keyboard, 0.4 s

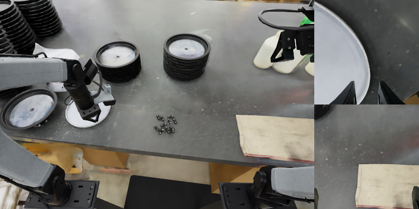R 351 261 343, 2 88 47, 100 -1 -4, 98. L -259 528 337, 0 100 -1, 55 0 -83, 26. Camera 577, -1 80 60, 100 2 0

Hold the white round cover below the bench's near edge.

L> f16
